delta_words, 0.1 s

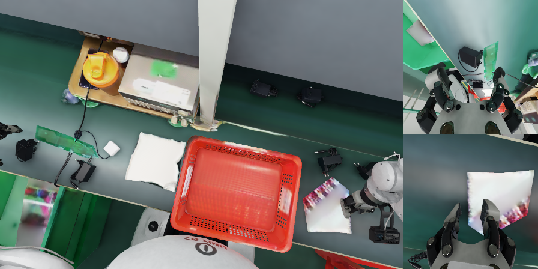R 483 871 -90, -1 90 -44, -100 0 3, 46. L -599 805 114, 5 100 -3, 50 0 86, 100. Camera 897, 0 98 18, 100 0 0

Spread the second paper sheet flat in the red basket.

R down 3 tipaway 0 close 1 L right 2 down 7 near 1 tipaway 0 open 1
